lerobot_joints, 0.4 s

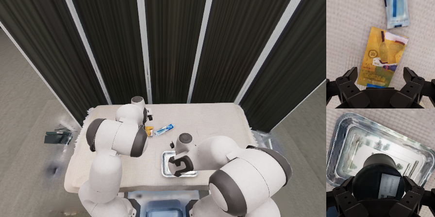R joints 22 -9 3 -171 2 162 -46, 287 -116 79, 0 0 -100, 42 -91 0, 85. L joints -38 24 29 -125 -20 145 33, 550 165 82, 0 0 -100, -96 -28 0, 85. Camera -84 -8 1099, 63 1 -78, 1 -100 0
{"right_j1.pos": 22.2, "right_j2.pos": -8.9, "right_j3.pos": 3.4, "right_j4.pos": -171.2, "right_j5.pos": 2.0, "right_j6.pos": 162.2, "right_j7.pos": -45.9, "right_grip.pos": 100, "left_j1.pos": -38.0, "left_j2.pos": 24.4, "left_j3.pos": 28.7, "left_j4.pos": -125.2, "left_j5.pos": -19.7, "left_j6.pos": 145.0, "left_j7.pos": 33.2, "left_grip.pos": 100}

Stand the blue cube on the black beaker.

{"right_j1.pos": 22.4, "right_j2.pos": -17.0, "right_j3.pos": 3.2, "right_j4.pos": -171.7, "right_j5.pos": 2.3, "right_j6.pos": 154.6, "right_j7.pos": -46.3, "right_grip.pos": 100, "left_j1.pos": -38.0, "left_j2.pos": 24.0, "left_j3.pos": 28.7, "left_j4.pos": -125.5, "left_j5.pos": -19.7, "left_j6.pos": 145.0, "left_j7.pos": 33.3, "left_grip.pos": 99}
